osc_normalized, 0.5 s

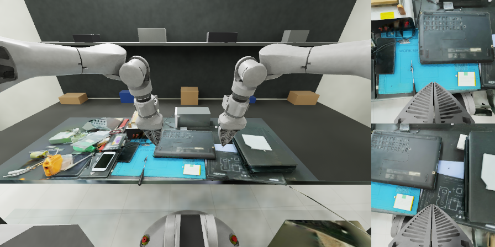R 305 -149 163, 20 7 -98, 8 -99 -5, 0. L 306 151 164, 20 -7 -98, -9 -99 5, 0. Base. Camera -238 26 580, 87 -1 -50, -1 -100 0

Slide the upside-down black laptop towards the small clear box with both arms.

[0.000, 0.000, 0.000, 0.000, 0.000, 0.000, 1.00, 0.000, 0.000, 0.000, 0.000, 0.000, 0.000, 1.00, 0.148, -0.056, 0.000]
